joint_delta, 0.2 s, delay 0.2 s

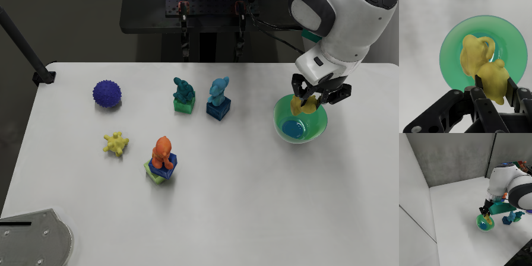R joints -6 34 27 -119 -26 146 57, 531 220 163, -2 1 -100, 29 96 0, 31. Camera 956 -73 836, -46 1 -89, 2 100 0

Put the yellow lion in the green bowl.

R514521490521477504522469
